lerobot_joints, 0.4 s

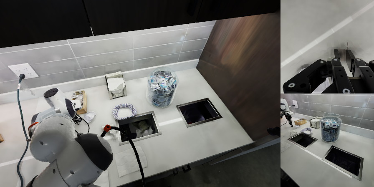R joints 41 41 -14 -89 11 130 55, 615 346 13, 0 0 -100, 53 85 0, 18. Camera 143 -2 855, 60 -13 -79, -20 -98 0
{"j1.pos": 40.7, "j2.pos": 40.9, "j3.pos": -14.0, "j4.pos": -89.0, "j5.pos": 10.9, "j6.pos": 129.9, "j7.pos": 54.9, "grip.pos": 20}

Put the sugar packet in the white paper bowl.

{"j1.pos": 40.8, "j2.pos": 39.2, "j3.pos": -14.2, "j4.pos": -89.3, "j5.pos": 10.5, "j6.pos": 128.0, "j7.pos": 54.5, "grip.pos": 18}
